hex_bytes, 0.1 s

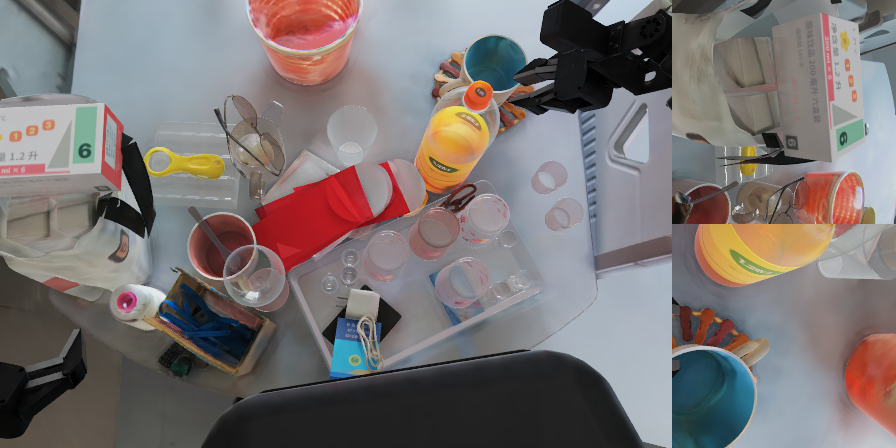R 267 759 376, -51 84 18, 22 -8 97, 28. L -326 641 46, 9 60 80, 99 0 -11, 107. Camera 898, 0 97 23, 100 0 0

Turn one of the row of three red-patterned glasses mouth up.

7F77DF7BE80F8017E5BA7800800800800800800000
